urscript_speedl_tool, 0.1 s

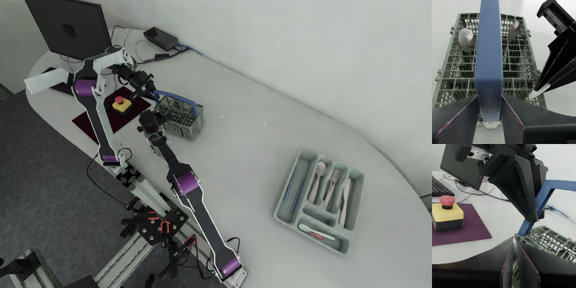R -287 673 590, -24 24 94, 91 -27 31, 4. L -286 655 659, 66 71 -26, -37 0 -93, 16. Camera 816, 0 85 52, 100 1 0

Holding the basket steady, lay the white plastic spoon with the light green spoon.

speedl(in_tool([0.043, 0.003, -0.018, 0.10, -0.05, 0.01]), a=5) # right
rq_move(255) # right
speedl(in_tool([0.001, 0.005, 0.000, 0.00, 0.00, 0.00]), a=5) # left
rq_move(255) # left
